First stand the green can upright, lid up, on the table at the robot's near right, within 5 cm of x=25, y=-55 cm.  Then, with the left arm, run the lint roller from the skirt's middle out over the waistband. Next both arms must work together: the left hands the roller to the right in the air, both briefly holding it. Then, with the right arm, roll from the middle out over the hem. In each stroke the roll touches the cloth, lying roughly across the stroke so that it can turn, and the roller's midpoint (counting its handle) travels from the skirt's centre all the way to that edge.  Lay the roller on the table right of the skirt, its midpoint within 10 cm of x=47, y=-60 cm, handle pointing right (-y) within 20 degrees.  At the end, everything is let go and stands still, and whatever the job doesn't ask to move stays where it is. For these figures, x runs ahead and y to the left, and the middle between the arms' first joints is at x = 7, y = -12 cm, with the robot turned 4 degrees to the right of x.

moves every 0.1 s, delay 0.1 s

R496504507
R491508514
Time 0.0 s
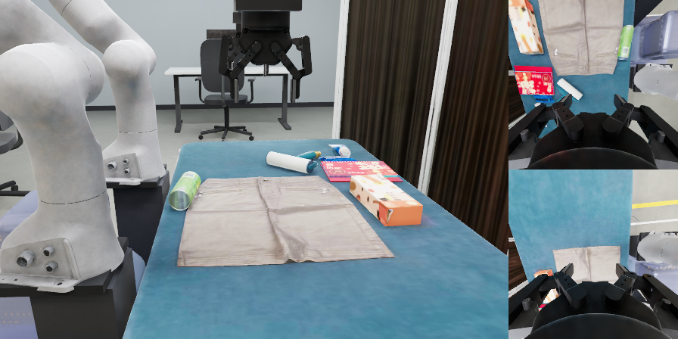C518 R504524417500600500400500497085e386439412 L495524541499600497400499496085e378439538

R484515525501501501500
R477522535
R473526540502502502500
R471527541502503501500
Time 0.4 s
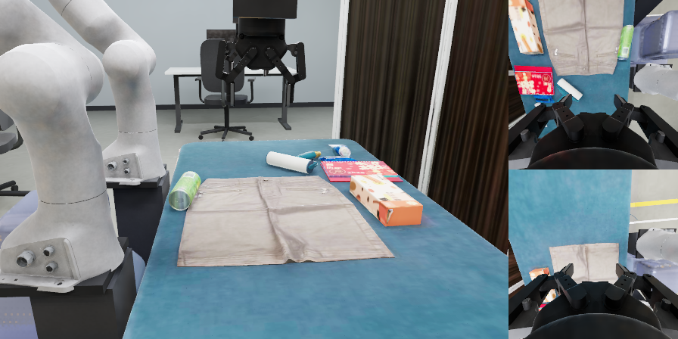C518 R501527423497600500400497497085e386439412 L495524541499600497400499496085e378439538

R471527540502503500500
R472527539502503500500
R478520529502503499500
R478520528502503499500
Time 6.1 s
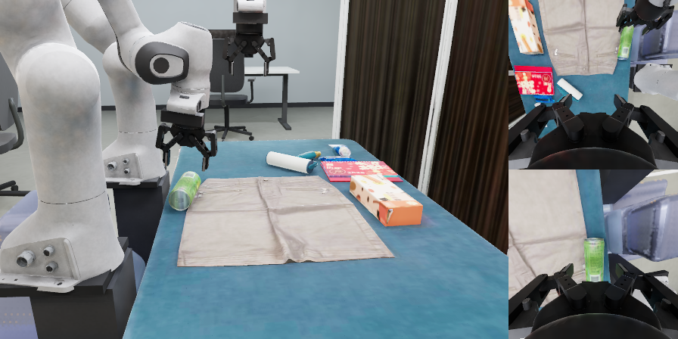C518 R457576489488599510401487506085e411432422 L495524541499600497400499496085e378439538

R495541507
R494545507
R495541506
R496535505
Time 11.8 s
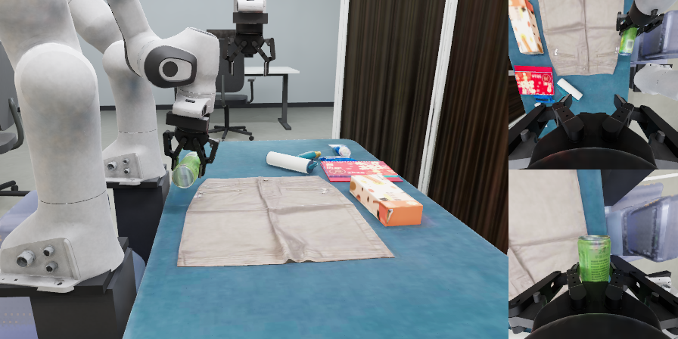C518 R459578488484599505402483508054e416432425 L495524541499600497400499496085e378439538

R529479475487505504490
R529478474486506504490
R531478471484507504490
R525483480487506503490
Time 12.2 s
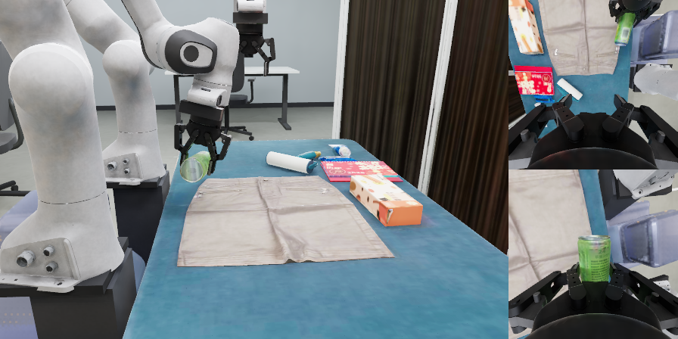C518 R466572479478597494403479513054e414432424 L495524541499600497400499496085e378439538

R526483479487505503490
R526483477486505504490
R530481472484506505490
R525486480487505504490
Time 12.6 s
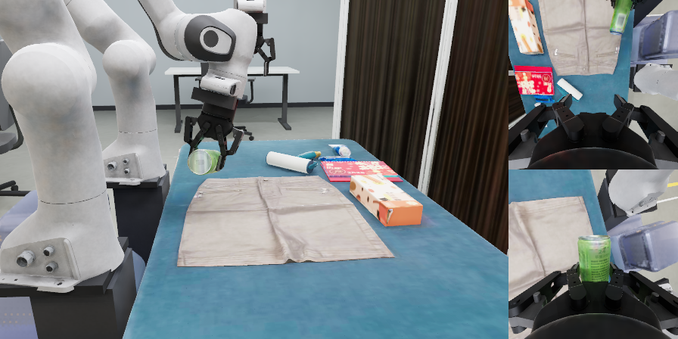C518 R472567470474595483405477520054e415432424 L495524541499600497400499496085e378439538

R525489477487506504490 L502502502
R524492473485506505490 L505505503500502500500
R525492468483506506490 L507507505
R524494463482506507490 L513512509499505500500
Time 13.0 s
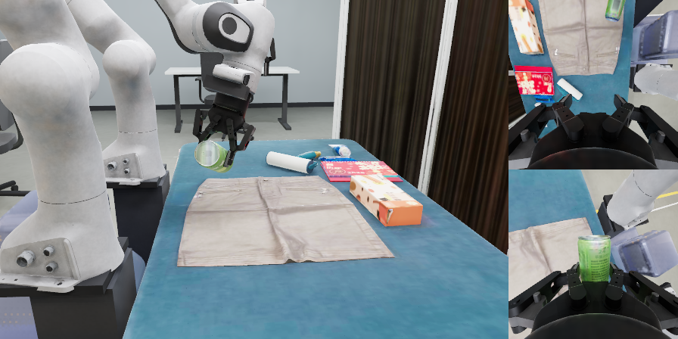C518 R477561461469591473407476527054e418432424 L496524541499600497400499496085e379439538

R523497460482507507490 L518518513499507501500
R521500458482507507490 L522522517499509501500
R517503471486505505490 L518518514499507501500
R515504470486504504490 L520518515500507502495
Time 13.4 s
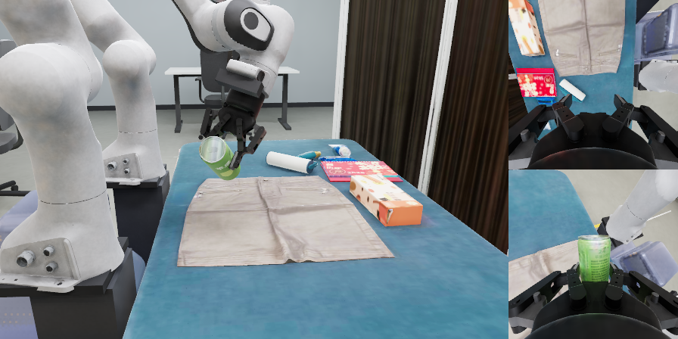C518 R481559448461583461410475536054e424432424 L499528544500600496400500501085e383437539

R515503467485504504490 L523518516500508501495
R515502460483505505490 L527521518500510501500
R515503469486504504490 L522517515500508501500
R516504467486504504490 L523519516499508502500
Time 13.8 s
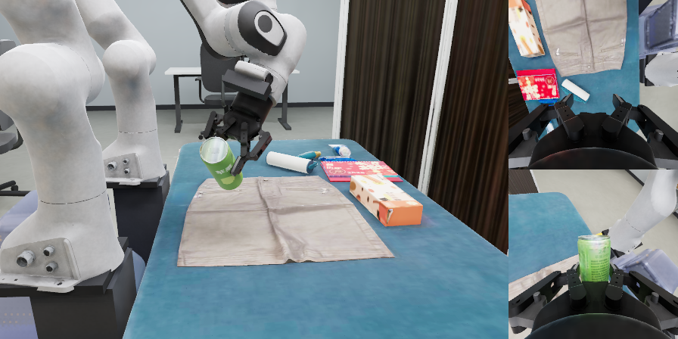C518 R483558437455576453413475543054e430432424 L504533547499600495400500507080e391435540

R516504464485504505490 L524520516499509502500
R517504458483505505490 L527522518499510501500
R516505468486504504490 L522518514500508501500
R515507466485504504490 L524520514500509502500
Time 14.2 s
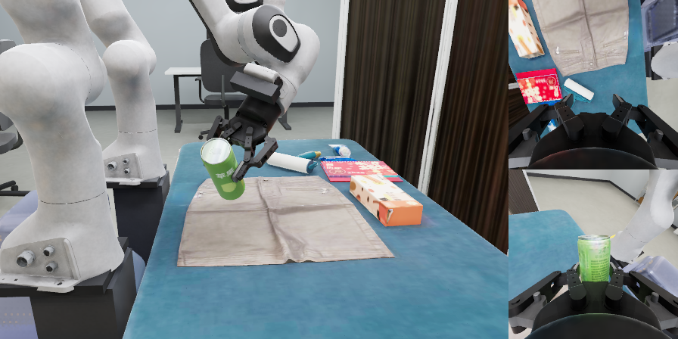C518 R485556426449568447416477550054e436433423 L510538552499600494401500514080e400432541

R514507463484504505490 L525521514500509502500
R514506457482504506490 L528523517499510501500
R510510453481504506490 L531526519499511501495
R507513451480505506490 L532527519498511501495
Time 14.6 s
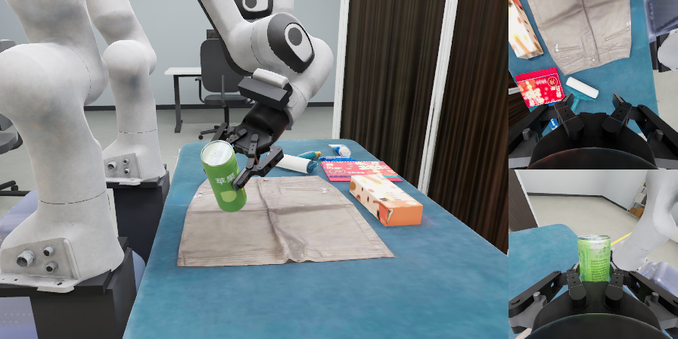C518 R486556415443558441420479556054e443435422 L515543556498600494402499522079e409431542

R503516453480504506490 L532527518498511501500
R499518454480504506490 L532527516498510501500
R495520455480504506490 L532527516497510501500
R493521455480503507490 L532527515497510501500
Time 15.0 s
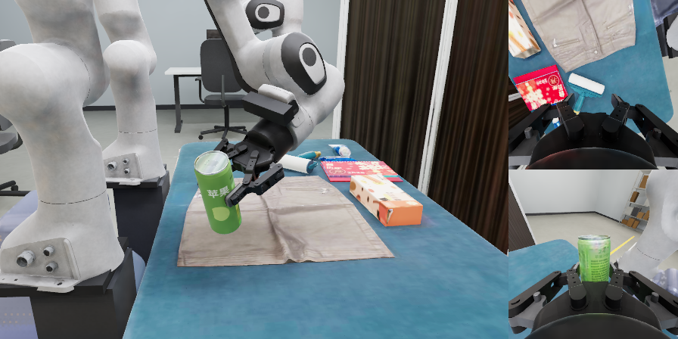C518 R483557401436544437425483564054e452437419 L522549561497600494405499531075e421432543

R497518467484502505490 L525521511498508501500
R496519467484501505490 L526521512498508501500
R495519465483501505490 L527522513498508501500
R492520459481501506490 L529524515497509500500
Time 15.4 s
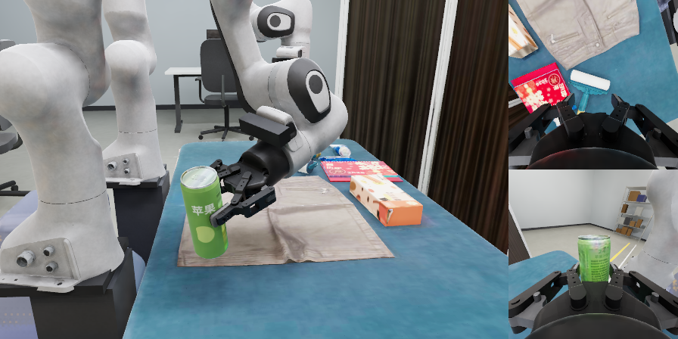C518 R479560391431533436429487570054e459441417 L528554565495600493407498538075e431433544

R496518467484501504490 L524520513498507500500
R495522465484501505490 L525525514498508501500
R496524466484501505490 L526527515498509501500
R497523469486500504490 L524525514498509500500
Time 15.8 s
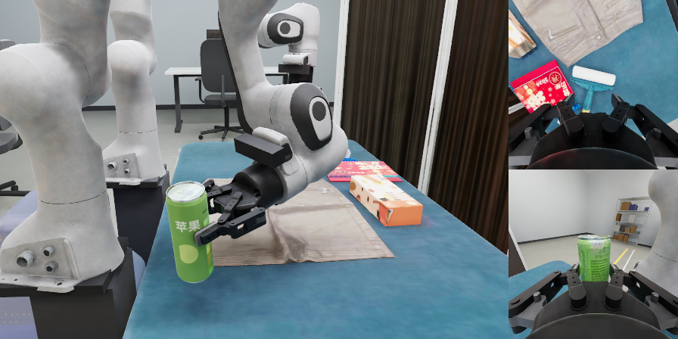C518 R475563382427522436433492574054e466445415 L533559568494600492410498544075e440435545

R499527475488499504490 L521528513497509500494
R502528481490498503490 L516529510497510500494
R504527486491497502490 L513527507497509500500
R506526490493496501490 L510525504498508500500
